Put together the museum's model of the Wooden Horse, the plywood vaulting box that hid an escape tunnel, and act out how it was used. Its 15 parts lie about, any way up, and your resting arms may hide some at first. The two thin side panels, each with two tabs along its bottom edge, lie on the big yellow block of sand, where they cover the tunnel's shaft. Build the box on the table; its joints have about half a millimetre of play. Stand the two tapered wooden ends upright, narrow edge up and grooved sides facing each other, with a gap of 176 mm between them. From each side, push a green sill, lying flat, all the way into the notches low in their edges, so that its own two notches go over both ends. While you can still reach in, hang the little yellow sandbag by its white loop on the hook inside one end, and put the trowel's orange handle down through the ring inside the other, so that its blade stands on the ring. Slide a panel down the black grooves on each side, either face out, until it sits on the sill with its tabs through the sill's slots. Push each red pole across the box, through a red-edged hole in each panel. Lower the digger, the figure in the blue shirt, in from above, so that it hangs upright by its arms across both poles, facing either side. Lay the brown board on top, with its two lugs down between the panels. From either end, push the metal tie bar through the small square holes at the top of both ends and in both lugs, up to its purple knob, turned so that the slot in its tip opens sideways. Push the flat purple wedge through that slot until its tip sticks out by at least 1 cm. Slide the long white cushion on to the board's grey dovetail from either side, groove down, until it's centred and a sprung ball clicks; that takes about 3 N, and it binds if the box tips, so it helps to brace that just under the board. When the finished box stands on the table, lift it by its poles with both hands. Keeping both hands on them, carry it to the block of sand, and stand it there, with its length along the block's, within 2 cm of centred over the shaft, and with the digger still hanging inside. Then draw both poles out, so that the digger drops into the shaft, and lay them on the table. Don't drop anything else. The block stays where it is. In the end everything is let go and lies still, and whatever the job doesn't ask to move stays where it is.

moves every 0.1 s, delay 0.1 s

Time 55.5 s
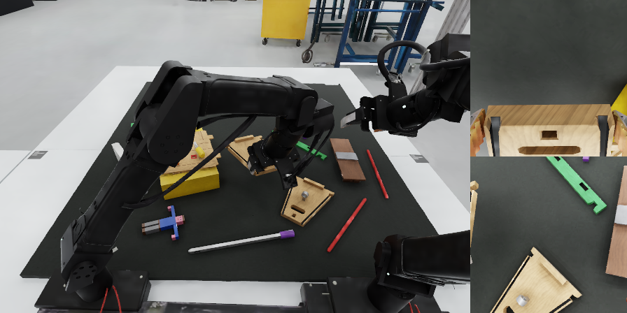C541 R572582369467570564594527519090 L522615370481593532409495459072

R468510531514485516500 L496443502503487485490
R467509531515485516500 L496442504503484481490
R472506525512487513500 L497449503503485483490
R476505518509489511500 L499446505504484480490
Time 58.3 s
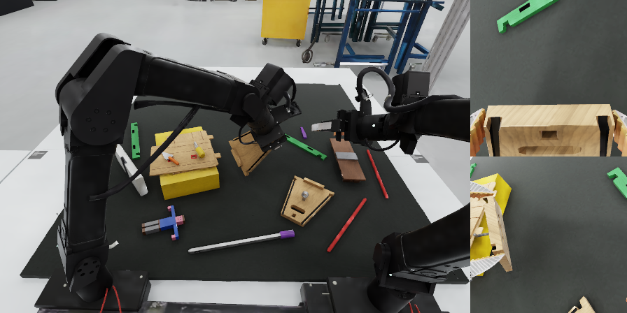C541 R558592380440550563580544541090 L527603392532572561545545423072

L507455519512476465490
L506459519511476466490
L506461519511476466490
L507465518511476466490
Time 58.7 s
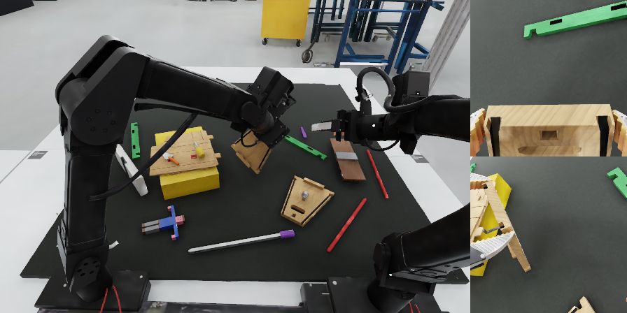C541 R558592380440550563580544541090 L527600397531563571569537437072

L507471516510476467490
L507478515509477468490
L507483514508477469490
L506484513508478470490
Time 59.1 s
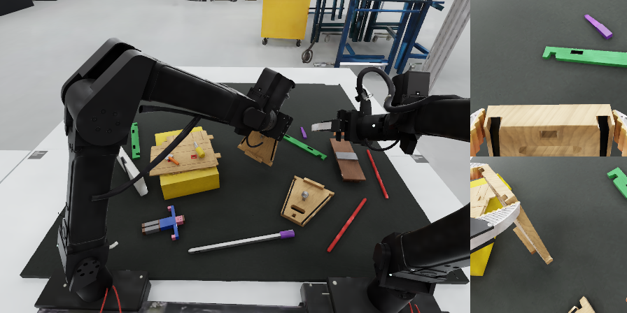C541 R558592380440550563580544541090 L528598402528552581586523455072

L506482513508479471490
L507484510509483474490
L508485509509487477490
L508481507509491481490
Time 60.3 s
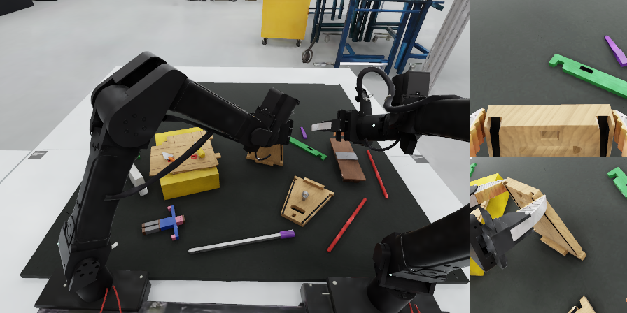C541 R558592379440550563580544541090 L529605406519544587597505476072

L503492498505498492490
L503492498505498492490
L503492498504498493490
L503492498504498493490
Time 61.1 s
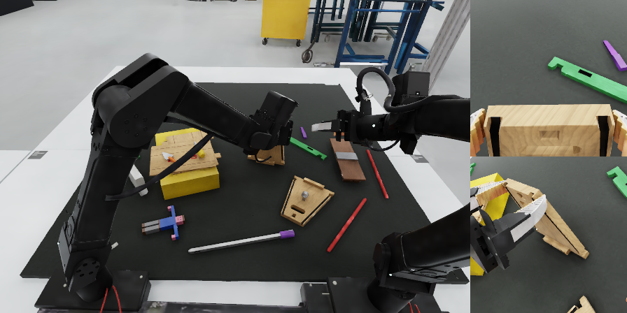C541 R558592379440550563580544541090 L529605406520542589597503477072

L503491500502500496490
L502491501502500497490
L501491502502499497490
L500493502
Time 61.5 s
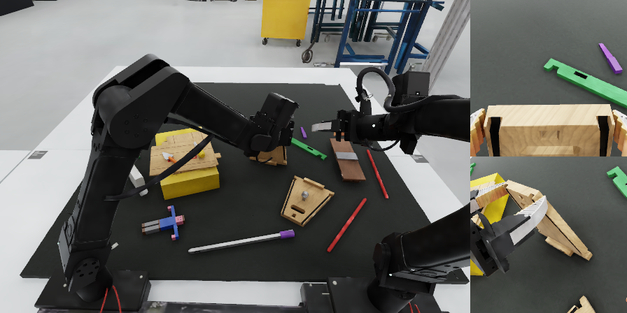C541 R558592379440550563580544541090 L530605405521541589597501477072

L500494501
L499495501
L499496500
L499496500
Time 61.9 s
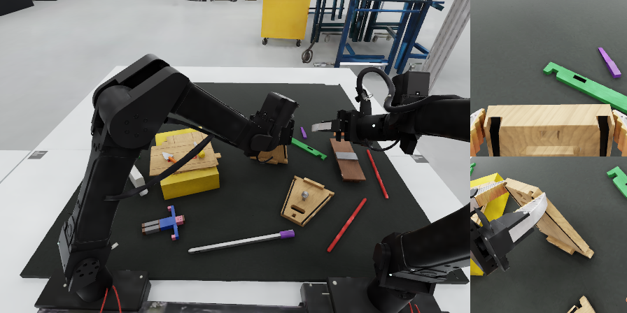C541 R558592379440550563580544541090 L530604405521539590597500478072

L500496500
L500497500
L500497500
L500497500
L500497500
L500497500
L500497500
L500497500
L500497500
L500499500
L500500500
L500501500
L500502500
L500502500
L500503500
L500503500
L499503500
L499503500
L499503500
L500503500
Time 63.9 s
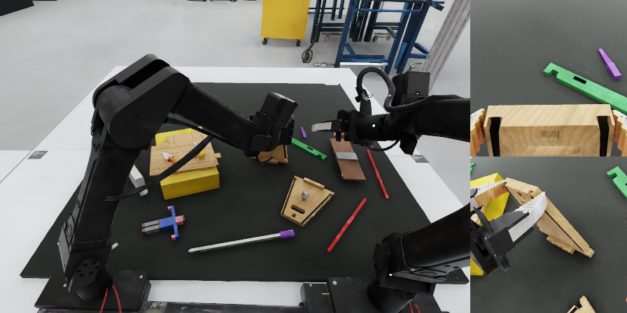C541 R558592379440550563580544541090 L530604405521539590597499478072

hold
hold
L500502500
L500503500
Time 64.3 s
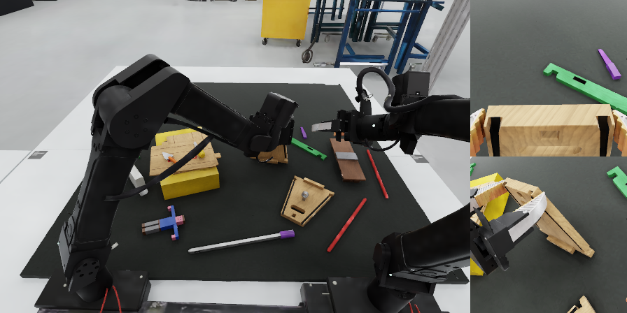C541 R558592379440550563580544541090 L530604405521539590597499478072

L500503500
L500502500
L500502500
L500502500
L500502500
L500502500
L500502500
L500502500
L500502500
L500502500
L500502500
L500502500
L500502500
L500502500
L500503500
L500504500
L500505500
L500506500
L500506500
L500507500
L500507500
L500507500
L500506500
L500506500
L500506500
L500504500
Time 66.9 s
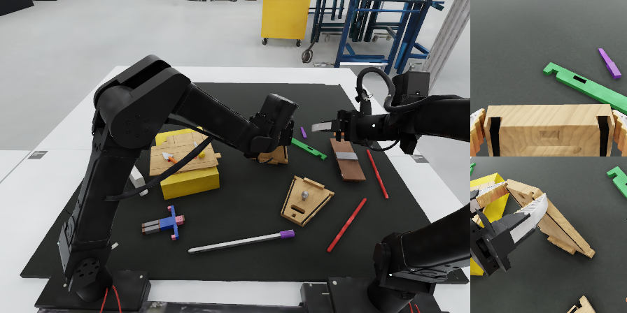C541 R558592379440550563580544541090 L530605405521539590597499478072

hold
hold
L500500500500499500519
L500501500499499501519
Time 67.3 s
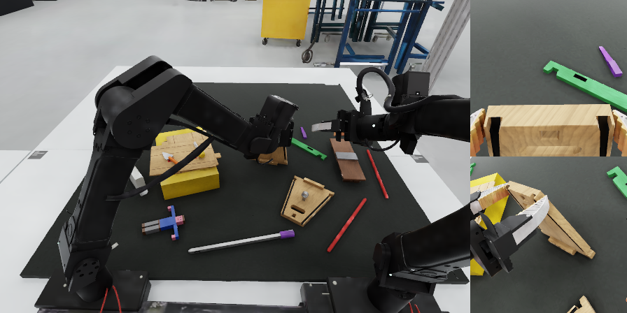C541 R558592379440550563580544541090 L530606405521539590597499478072

L500501500500499501517
hold
L501502499
L501502499
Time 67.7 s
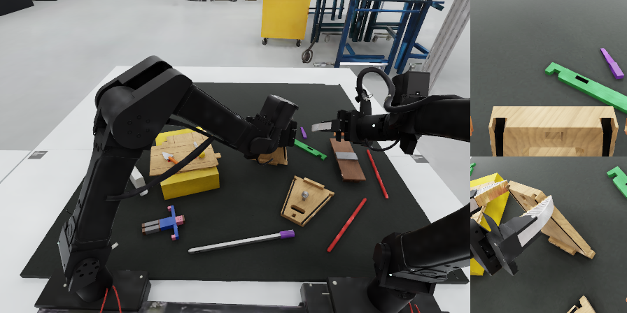C541 R558592379440550563580544541090 L529605406520538590598499479089

hold
hold
hold
hold
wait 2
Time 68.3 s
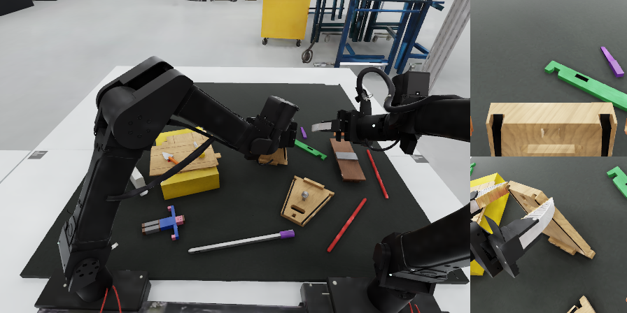C541 R558592379440550563580544541090 L529606405520539590598500479089

hold
hold
hold
hold
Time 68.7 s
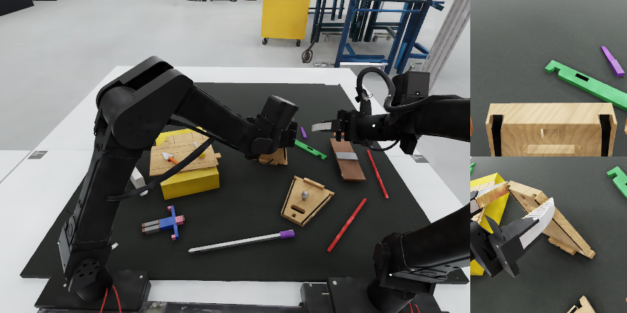C541 R558592379440550563580544541090 L530606405520539590598500479089

R499507495493504498500 L498497493
R499513491486509497500 L495494485499500499500
R496517486481512495500 L493490476
R494516482478515494500 L489486470
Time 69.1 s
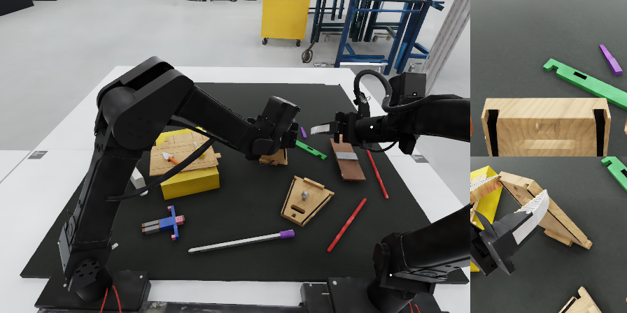C541 R558595378444556561582545534090 L530607404520540590598500478089

R494512482479516494500 L488480473
R496508483479517493500 L489474480
R497506485480518493500 L476478485499498498500
R497505485480519492500 L462485486496498500500
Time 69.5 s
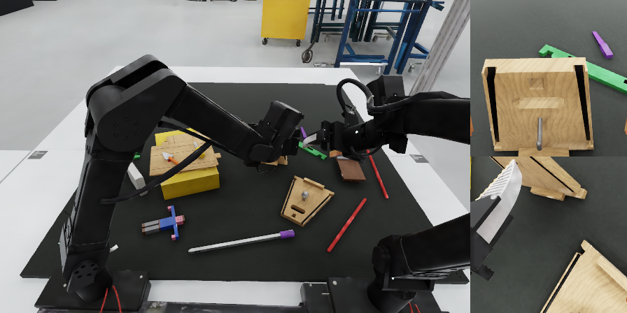C541 R554602372454573551588546514090 L530606396521541589597500477089

R498506485481518493500 L450488485493498501500
R500506486482517493500 L448486485493498500500
R501506489484515494500 L451487488492498499500
R499508488484515494500 L452490487492499499500
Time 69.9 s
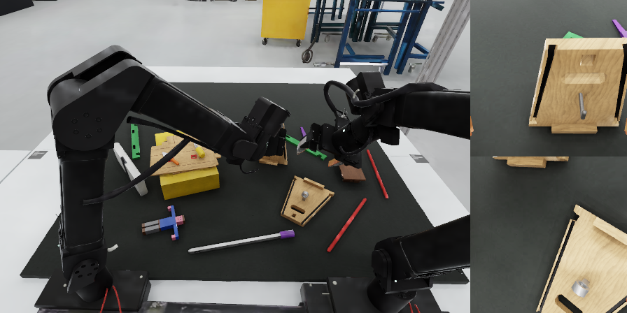C541 R552605367466584542591540494090 L518603392517546587598502480089

R498508487483515494500 L452493485491499499500
R498505489486513494500 L459496486492500499500
R498506489484514494500 L467494488494500498500
R497508486483515493500 L474494490496501498500
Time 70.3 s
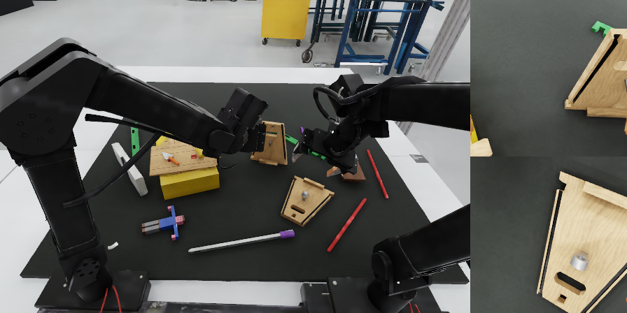C541 R550609363473591531592534479090 L505600390514551585599500484089

R495510484480516492500 L481497491497501498500
R494511481478516492500 L486497493498501498500
R495511481478517492500 L491498494
R495510480478517491500 L491498494
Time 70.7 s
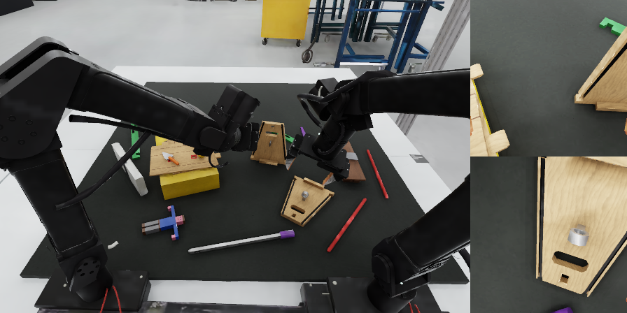C541 R546614360481597515590523462090 L502600389514553584599500484089

R494511480479516492500 L491498495
R493512482480515493500 L493496496
R495515485485512494500 L497496499
R496516489490508495500
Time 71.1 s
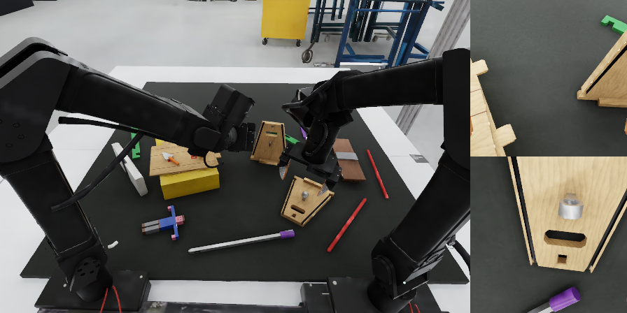C541 R543619356488599498585509448090 L499599387515553583599498483089

R498511492494505497500
R499511493496503497500
R500513494497502498500
R500515493497501498500
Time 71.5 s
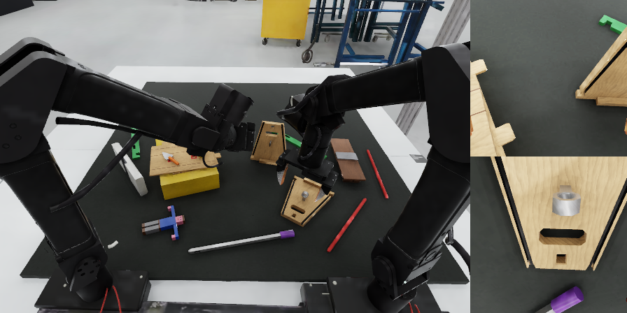C541 R542622355490599494582505443090 L499599387516554583598498483089

R501515492497501498500
R500513492497500498500
R500512491497500498500
R501512490496500497500
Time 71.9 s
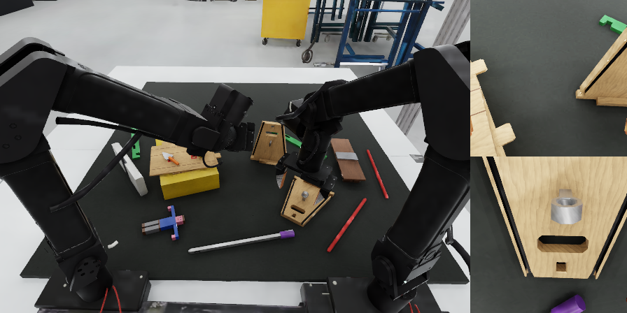C541 R542625354490599493582505443090 L499599387516554583599498483089

R502512489496500497500
R502509490496500497500
R502507491497500498500
R502505492497501498500
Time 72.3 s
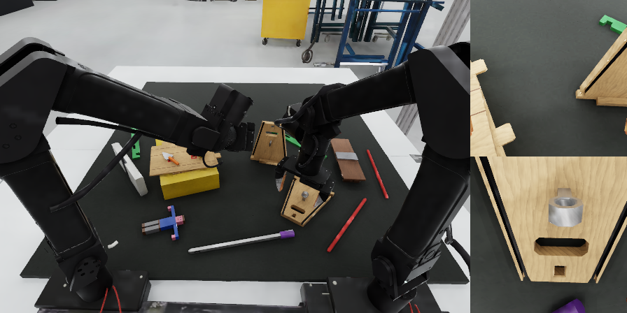C541 R542627354490599492582504443090 L499599387516554583599498483089

R502505492497501498500
R502505492497501498500
R502504491497500498500
R502504492497500498500
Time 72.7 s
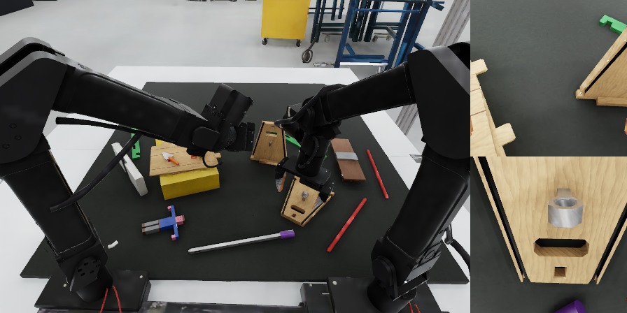C541 R542628353490599492582504443090 L499599387516554583599498483089

R502502495498500498500
R502501497
R502501497
R502500497
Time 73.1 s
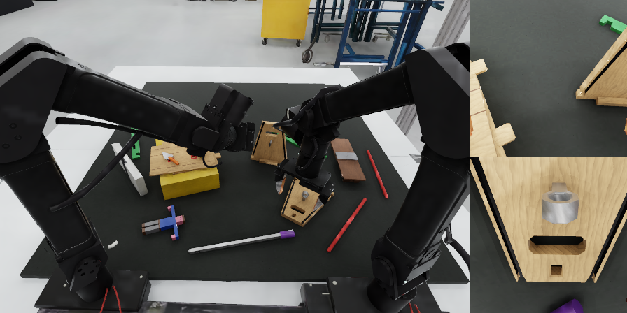C541 R542628352491599491582502443090 L499599387516554583599498483089

R502500497
R502500497
R502500498
R502500498
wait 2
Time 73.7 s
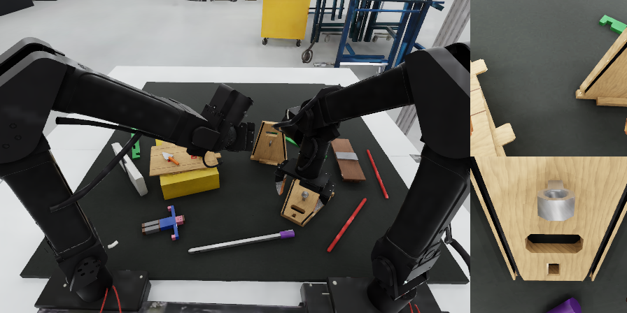C541 R542628352491599490582502443090 L499599387516554583599498483089

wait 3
R500506501
R499512501501500500500
R499518501
R497519504503500500500
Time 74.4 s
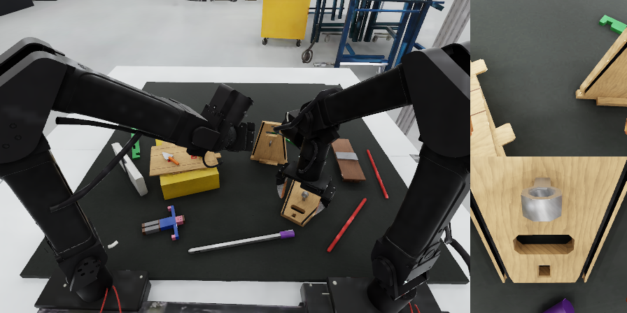C541 R543630350493599488582499443090 L499599387516554583599498483089

R494516508505500501500
R493513510505500502500
R494511510505501502500
R495510509505501502500
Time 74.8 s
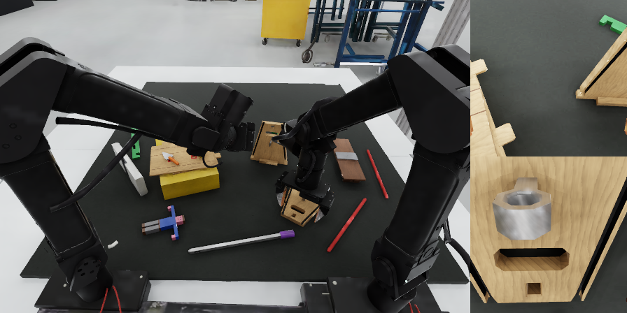C541 R543636348494599487582497443090 L499599387516554583599498483089

R495510508504501502500
R495507508504500502500
R495506508503500502500
R496506506503500502500
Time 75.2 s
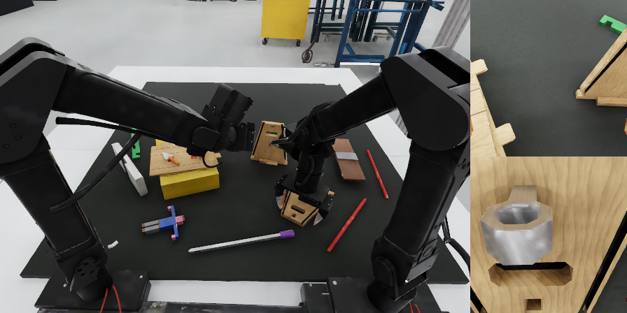C541 R543638348494599487582497443090 L499599387516554583599498483089

R496505506503500502500
R496504506503500502500
R495502506503500502500
R496502506503500502500
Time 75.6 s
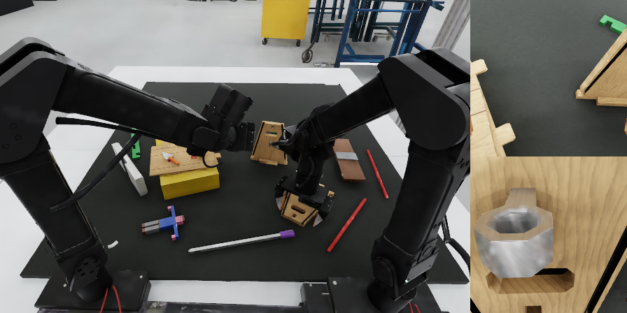C541 R543639348494599487582497443090 L499599387516554583599498483089

R496501507503500502500
R496501507503500502500
R496501506503500502500
R496501506503500502500
R497501504
R497501504
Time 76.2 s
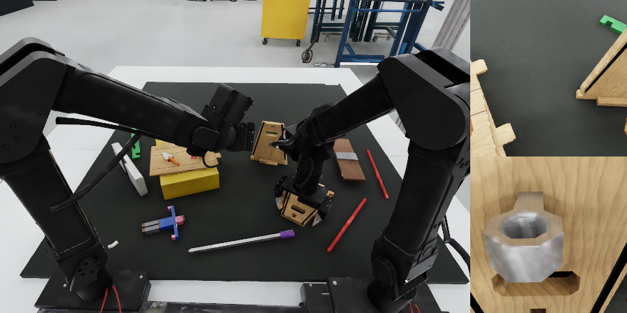C541 R543639349494599488582498443090 L499599387516554583599498483089

R498501504
R499500504
R500500503
hold
hold
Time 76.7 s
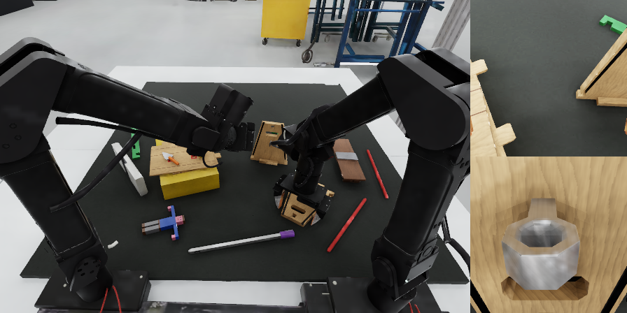C541 R543640350493599490582500443090 L499599387516554583599498483089

hold
R501500500499500500460
R501500500499500500460
R501500500499500500460
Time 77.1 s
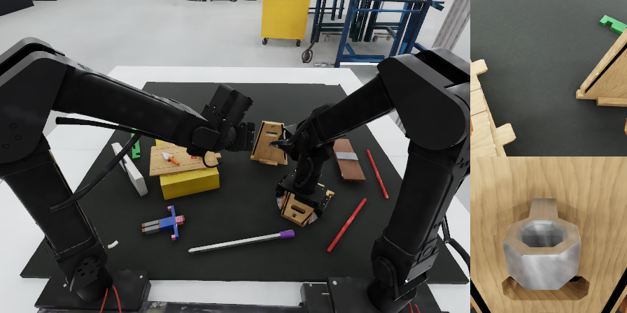C541 R542640350493599490582500443078 L499599387516554583599498483089

R501500500499500500460
R500500499499500500460
hold
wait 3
L496493494502504507460
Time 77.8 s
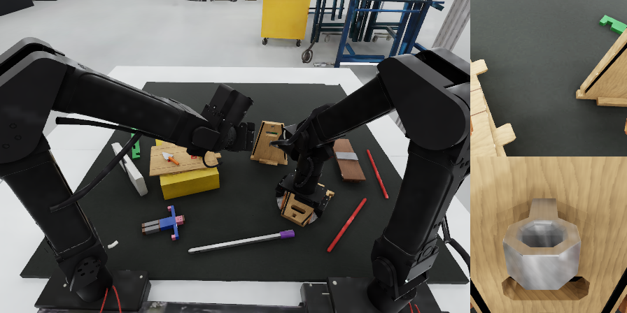C541 R542640350493599490582500443078 L499599387516554583599498483089

L492486489505507513460
R501500498 L487476483508511518465
R502499496498500499490 L482468478510513521486
R503490495497500498490 L482464475511515523493
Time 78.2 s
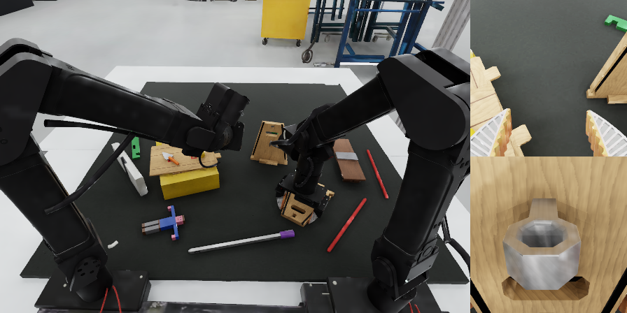C541 R542640350493599490582500443078 L496596386515551585597508479040

R503480493497500498490 L482467474510515525500
R502467493496500499490 L481471474510515527500
R501455493497500499490 L481474474509515528500
R491444498500500504490 L480475473509515529500
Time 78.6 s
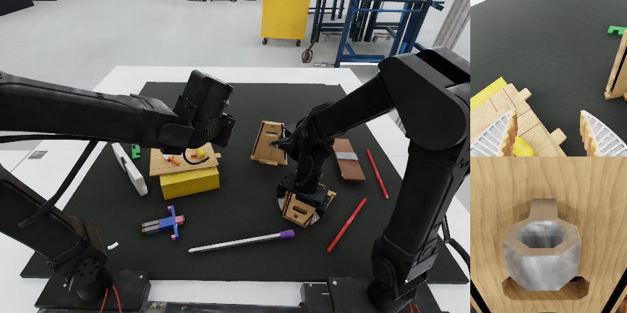C541 R543638348495599486582496443078 L491583379517542589591528469036

R481438500503499507490 L480474474509515529500
R472441499503497511490 L483479476508514526500
R466446495502496513490 L485483479507513524500
R463450494502496514490 L488488480506512522500
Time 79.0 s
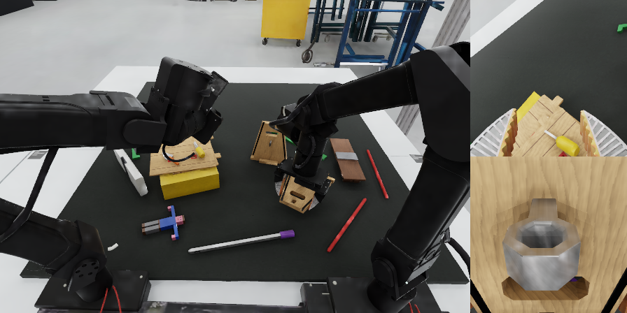C541 R539624350490599488583502445077 L486572373520536591579549463036

R472460494502498511490 L492495485504509518500
R471458496503498512490 L495498485504508516500
R468455497504498514490 L497500485505508516500
R462449499505497516490 L498498483506509516500
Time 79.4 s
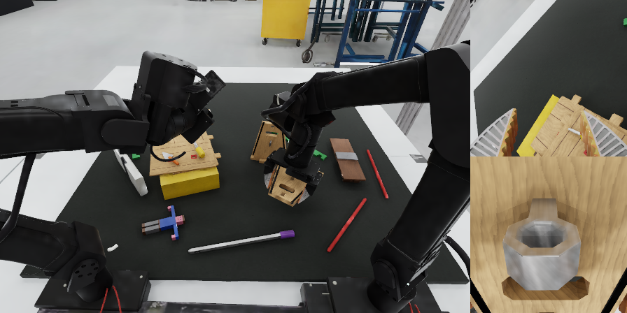C541 R531617349482598488585509448077 L484568369522533592568562461036

R467454499505497515490 L497497486505508513500
R467453498505497515490 L499499486505508513500
R466452497504497515490 L501503484506508514500
R461447497505496517490 L504507482506509515500
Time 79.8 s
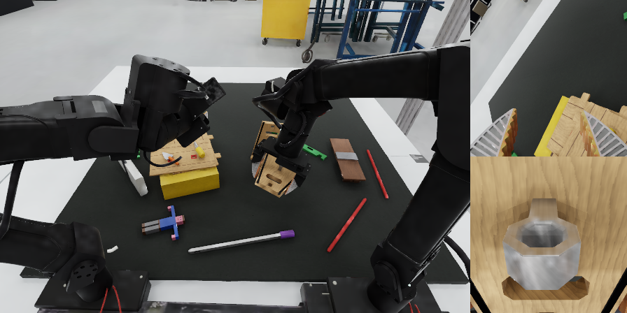C541 R522609349473596489586519452077 L483567366525531592558572461036

R467453498505497515490 L503504486505507511500
R468454497504497515490 L503500486507507511500
R467453496504496516490 L504500484509509512500
R467452497505496516490 L505501483508509512500
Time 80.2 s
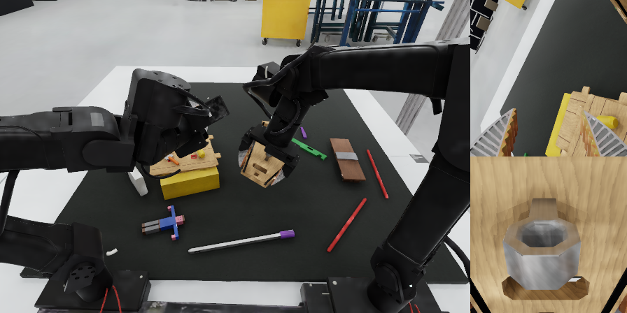C541 R513600349464593491585529456077 L484570361527530591544580460036

R470457497505496514490 L505501482509510514500
R475462497504497512490 L506501480511511516500
R482469498503498510490 L506504477512513519500
R486474498503499508490 L506504476512513520500
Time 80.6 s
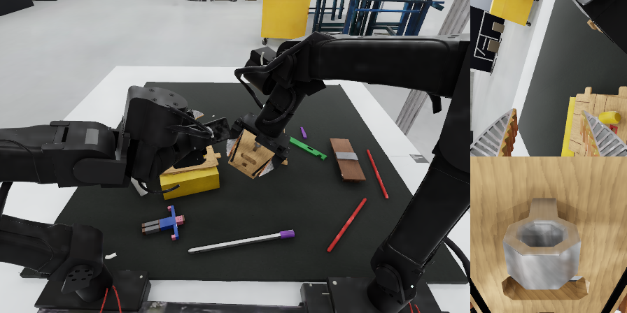C541 R507593349456590492584537459077 L486573355533527590527589463036

R490479498502499507490 L506503477513513520500
R490479498502499507490 L506504477513513520500
R491480498502499507490 L505506477513513521500
R491480498503499506490 L505505476513513521500
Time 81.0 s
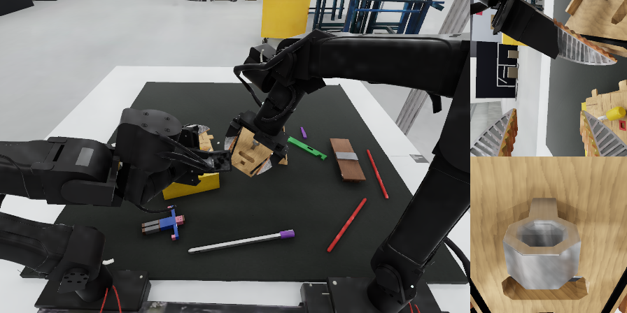C541 R506592349455589492583538459077 L488575348540525588503596472036

R492481498503499506490 L506505476513513521500
R494484498503499505490 L505506477513513521500
R498489499502500503490 L505507477513513521500
R500492500 L505508477512513521500
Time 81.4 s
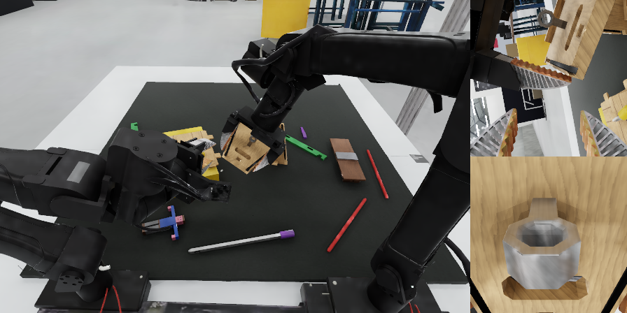C541 R504590349452588492582541460077 L490577341547524585483597483036

R500494500 L506507478512513520500
R500498500 L507508480511512519500
L508510490509509516500
L510510499507507512500
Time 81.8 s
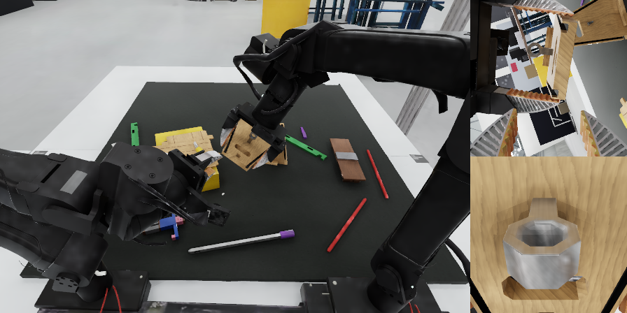C541 R504587349451587493581543460077 L493579333555523581464593498036

L508507501504505507500
L511507503502505505500
L512505502500506502500
L512506503500505502500
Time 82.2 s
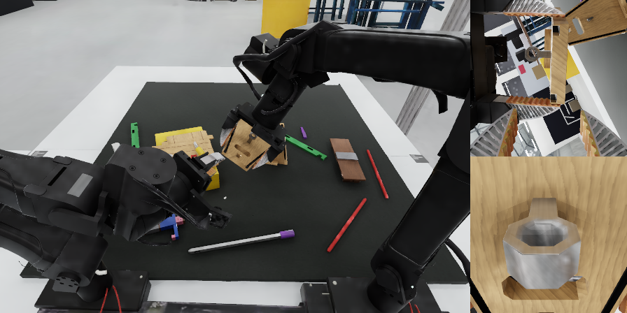C541 R504587349451587493581543461077 L494580335554522581458591503036

L512506502499505501500
L512505499499506501500
L510506500499505501500
L508507501499504502500
